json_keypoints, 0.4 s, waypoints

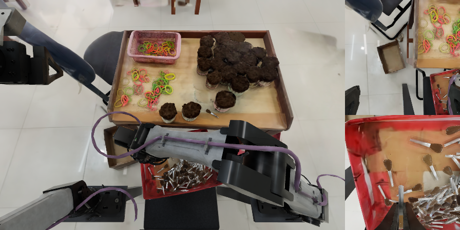R 148 117 -48, 0 0 -100, 17 -99 0, 4. L 272 348 298, 45 -1 -89, 0 -100 2, 90. Camera 56 52 578, 38 0 -92, 0 -100 0
{"right": {"points": [148.3, 117.4, 72.5, 146.3, 128.7, -47.5, 150.4, 105.3, -47.5]}, "left": {"points": [218.1, 350.2, 405.1, 272.2, 293.7, 298.9, 272.3, 403.2, 297.2]}}

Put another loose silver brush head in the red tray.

{"right": {"points": [146.0, 116.6, 19.4, 144.4, 126.1, -100.6, 148.0, 106.4, -100.6]}, "left": {"points": [218.1, 350.2, 405.2, 272.3, 293.7, 299.1, 272.3, 403.3, 297.3]}}
